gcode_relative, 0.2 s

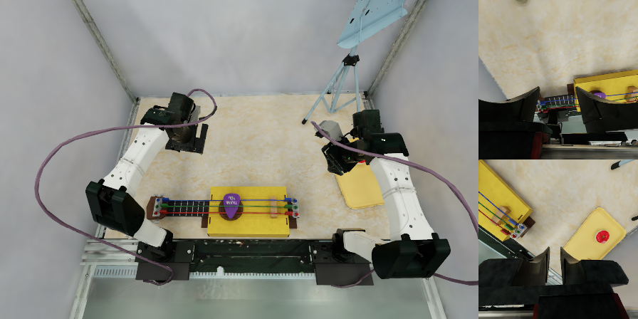R 234 -266 217, 38 34 -86, 70 -72 2, 21. L 312 212 202, 38 -7 -92, -18 -98 0, 79. Camera -162 0 960, 50 4 -87, 1 -100 -4

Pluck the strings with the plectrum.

T1 G91 G1 X0.0 Y0.0 Z0.0 A0.0 B-0.2 C0.0 S22.3
T2 G91 G1 X-0.4 Y-0.5 Z-0.5 A-0.1 B0.5 C0.0 S78.7
